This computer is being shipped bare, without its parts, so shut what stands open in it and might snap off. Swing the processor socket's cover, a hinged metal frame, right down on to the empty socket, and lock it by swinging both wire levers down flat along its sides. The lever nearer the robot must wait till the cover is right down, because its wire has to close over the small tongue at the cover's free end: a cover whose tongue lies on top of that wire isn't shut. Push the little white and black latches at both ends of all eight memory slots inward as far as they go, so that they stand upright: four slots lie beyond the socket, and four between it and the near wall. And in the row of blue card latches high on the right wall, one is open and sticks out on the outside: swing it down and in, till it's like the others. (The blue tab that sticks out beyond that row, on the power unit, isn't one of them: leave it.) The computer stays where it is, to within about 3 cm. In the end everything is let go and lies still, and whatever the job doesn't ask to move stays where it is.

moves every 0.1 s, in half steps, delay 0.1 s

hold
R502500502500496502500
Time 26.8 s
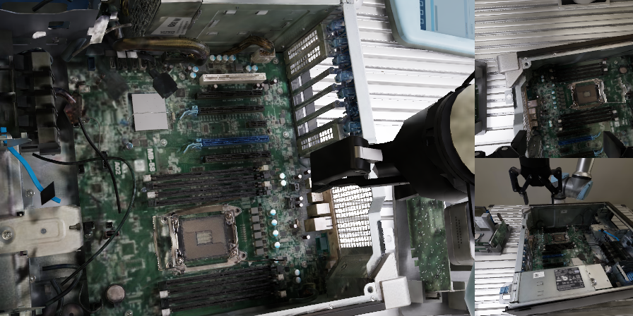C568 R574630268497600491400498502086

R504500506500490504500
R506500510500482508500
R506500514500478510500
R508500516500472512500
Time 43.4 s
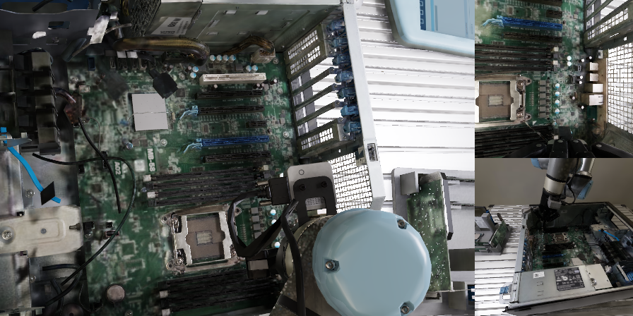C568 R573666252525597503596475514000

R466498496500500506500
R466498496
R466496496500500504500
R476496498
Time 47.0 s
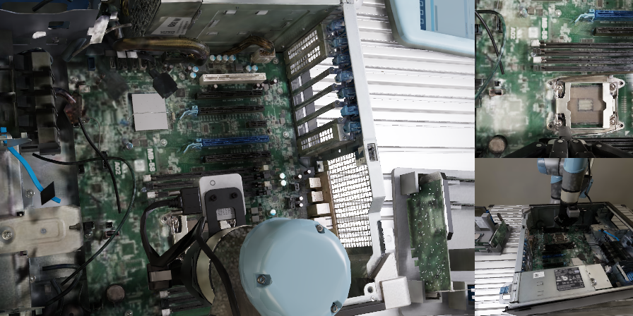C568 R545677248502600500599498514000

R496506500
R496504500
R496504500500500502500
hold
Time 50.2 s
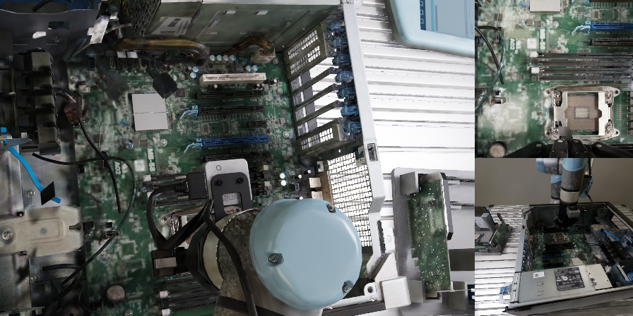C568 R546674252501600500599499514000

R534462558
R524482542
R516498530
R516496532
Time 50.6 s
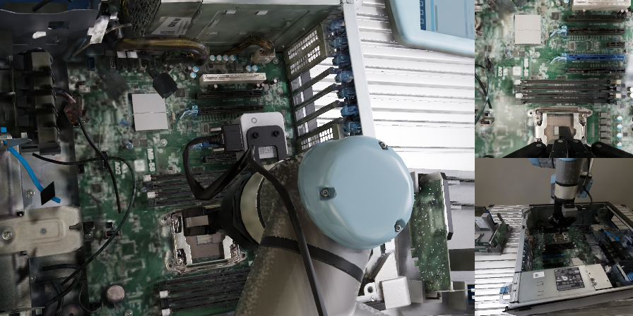C568 R552668262501600500599499514000

R514496530
R516506520
R516514510
R518520504
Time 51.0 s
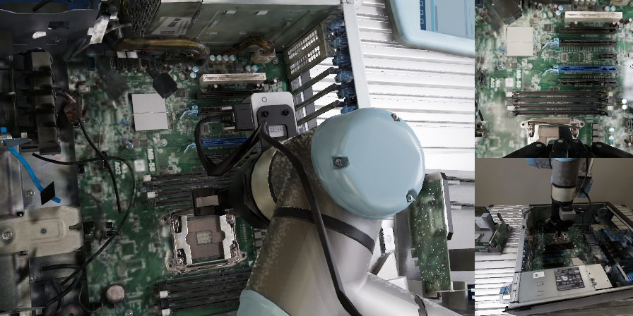C568 R554668266501600500599499514000

R514518502
R512518502
R510516502
R510514502
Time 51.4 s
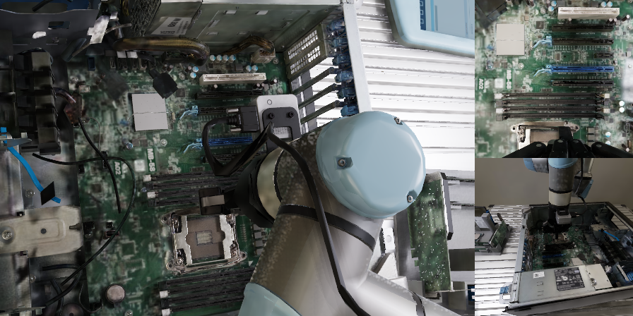C568 R557671267501600500599499514000

R508510502
R508510500
R508510500
R508510500
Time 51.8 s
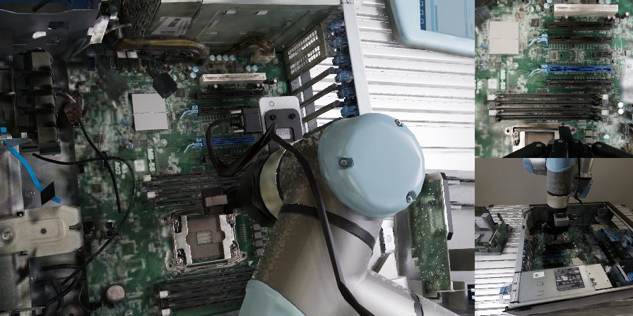C568 R558673267501600500599499514000

R506510500
R504508500
R504508500
R504506500
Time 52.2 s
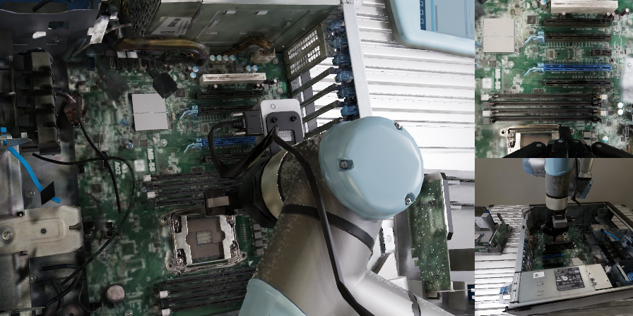C568 R559675267501600500599499514000

R504508500
R504506500
R504506500
R504504500
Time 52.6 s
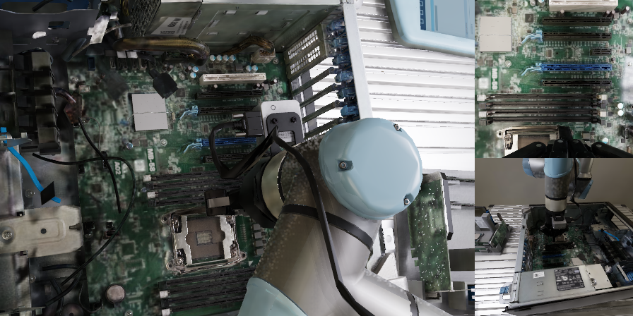C568 R560676267501600500599499514000

R504504500
R504504500
R504506500
R504506500
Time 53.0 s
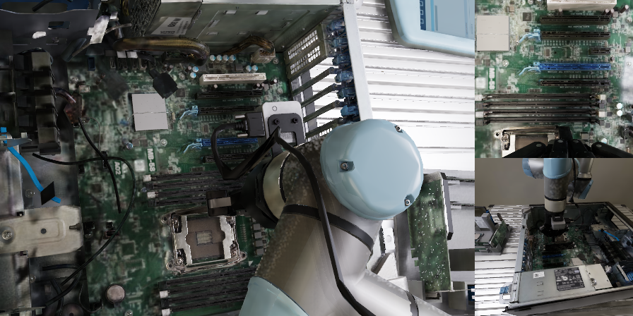C568 R560677267501600500599499514000

R504506502
R502504500
R502506500
hold
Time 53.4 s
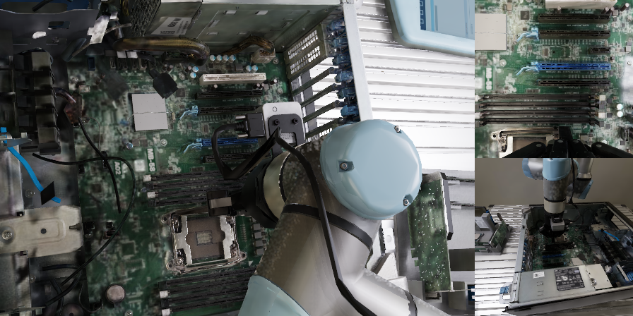C568 R561678267501600500599499514000

hold
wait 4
R500502500
R500504500
hold
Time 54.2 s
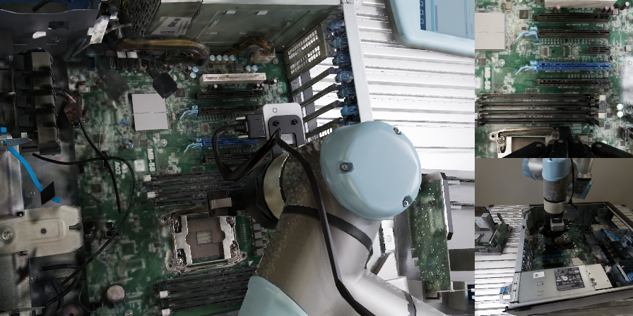C568 R561678267501600500599499514000

hold
hold
R500502500
hold
hold
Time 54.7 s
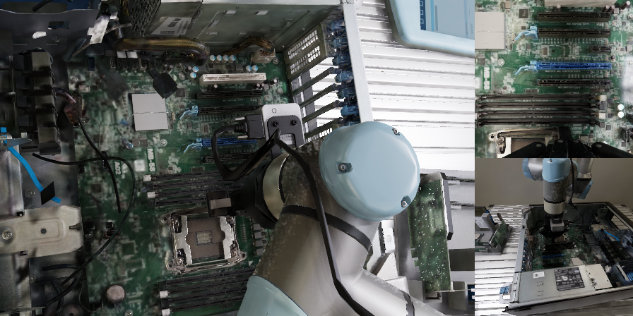C568 R561679267501600500599499514000

hold
R500502500
hold
hold
hold
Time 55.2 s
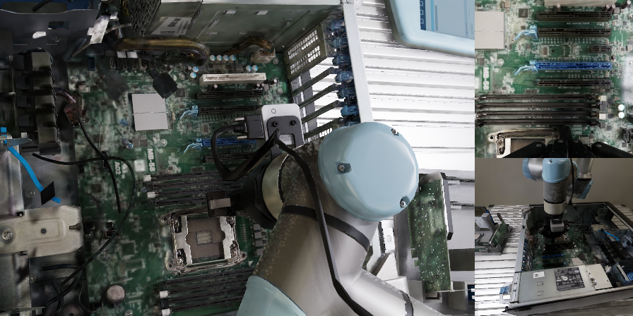C568 R561679267501600500599499514000

R500502500
hold
R500500500
hold
R500498500
R500496500
R500494500
R500494502
R504476506
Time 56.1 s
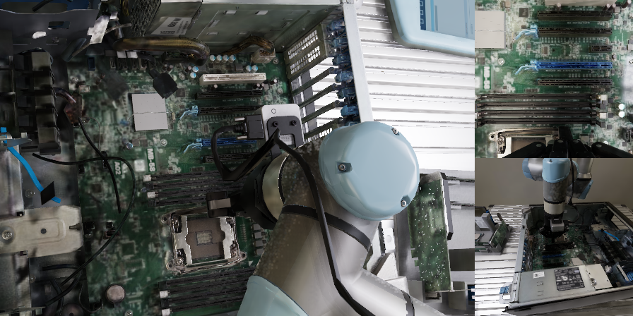C568 R561679267501600500599499514000

R506456510
R506460510
R502480506
hold
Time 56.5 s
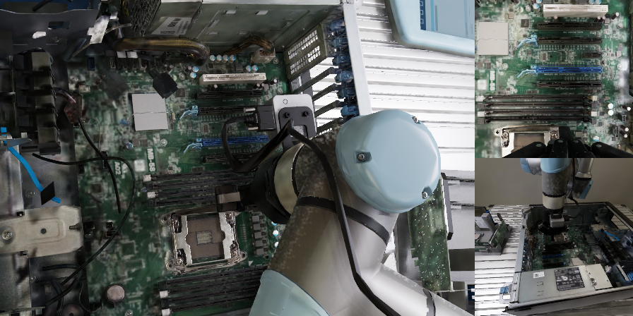C568 R561673268501600500599499514000

hold
R502500504500500502540
R502500508500500504540
R502504512500500506540
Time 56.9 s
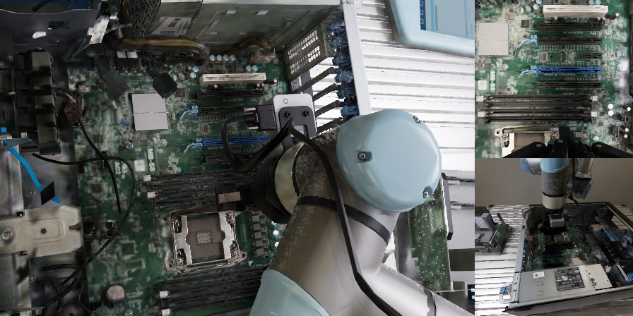C568 R562673268500600500599500514006

R502504512500500504540
R502510512500500504540
R504512510500500504540
R504518512500500506535
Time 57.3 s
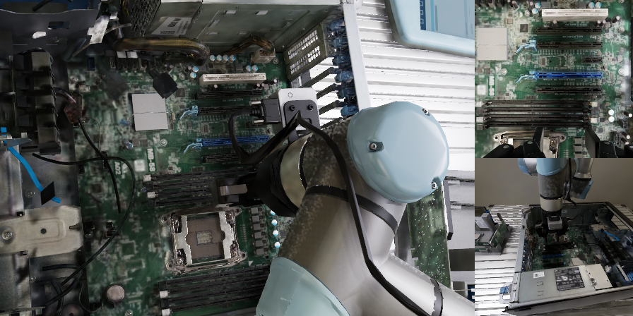C568 R562675270497600500599503514058

R504518512500500506522
R504524508500500504509
R506528504
R504526500
